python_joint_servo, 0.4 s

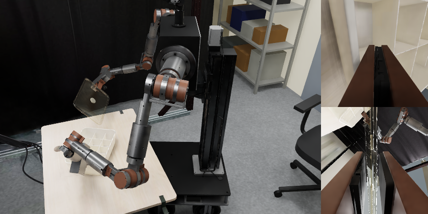R joints -82 73 104 -61 103 100 116, 561 -229 198, -1 100 0, -74 -1 67, 10. L joints -96 -60 115 -101 -62 73 -27, 529 309 76, -7 -57 -82, -11 -81 57, 0. Torso joints 503. Base. Camera 134 1371 1153, 2 -83 -56, -100 -2 0
right.servo_j([-1.432, 1.279, 1.821, -1.066, 1.804, 1.741, 2.025])
right.gripper.move(0.010)
left.servo_j([-1.670, -1.039, 2.008, -1.757, -1.081, 1.277, -0.476])
left.gripper.move(0.000)
torso.move(0.503)
base.move(0.000, 0.000, 0.000)

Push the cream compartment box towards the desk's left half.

right.servo_j([-1.400, 1.265, 1.803, -0.969, 1.800, 1.769, 2.133])
right.gripper.move(0.000)
left.servo_j([-1.614, -1.011, 1.968, -1.800, -1.089, 1.260, -0.483])
